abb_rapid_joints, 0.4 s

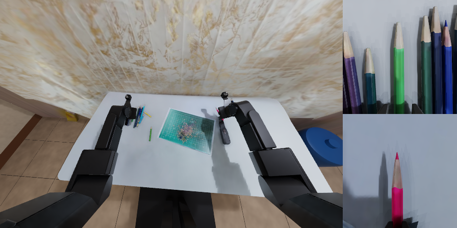R joints -9 21 7 -87 -21 9 71, 541 -276 45, 37 8 -92, 24 -97 2, 6. L joints 8 -14 -2 82 14 -4 -64, 551 280 17, 43 -3 -90, -6 -100 0, 17. Torso joints 41. Base. Camera 218 27 594, 50 0 -87, 0 -100 0
T_ROB_R: MoveAbsJ [-8.8,20.7,7.2,-86.6,-21.1,8.5,70.6], vmax, fine, tool0;
T_ROB_R: g_MoveTo 6.1;
T_ROB_L: MoveAbsJ [8.1,-14.2,-2.2,81.8,14.3,-3.5,-64.1], vmax, fine, tool0;
T_ROB_L: g_MoveTo 16.9;
Set_torso [40.6];
Set_base [0.0,0.0,0.0];

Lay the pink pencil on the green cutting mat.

T_ROB_R: MoveAbsJ [-1.3,6.0,11.8,-96.1,-4.3,-8.9,72.7], vmax, fine, tool0;
T_ROB_R: g_MoveTo 0.0;
T_ROB_L: MoveAbsJ [7.9,-14.2,-2.3,81.3,14.3,-3.6,-63.5], vmax, fine, tool0;
T_ROB_L: g_MoveTo 18.0;
